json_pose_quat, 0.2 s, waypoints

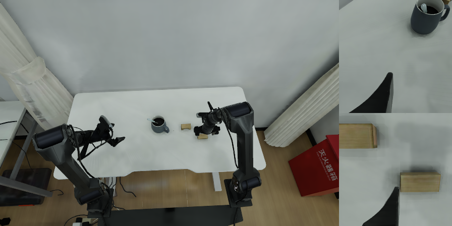R 330 -229 53, 11 -1 -99, 0 -100 1, 84. L 318 258 166, 45 -60 -66, -80 -60 1, 99. Camera -144 -4 1079, 52 -2 -85, -6 -100 -1
{"right": {"position": [0.330, -0.229, 0.053], "rotation": [0.006, 0.998, 0.002, 0.057], "gripper": 0.084}, "left": {"position": [0.318, 0.258, 0.166], "rotation": [0.189, 0.817, -0.403, 0.368], "gripper": 0.099}}

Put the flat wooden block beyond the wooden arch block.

{"right": {"position": [0.333, -0.224, 0.035], "rotation": [0.005, 0.998, 0.000, 0.059], "gripper": 0.085}, "left": {"rotation": [0.190, 0.817, -0.402, 0.368], "gripper": 0.100}}
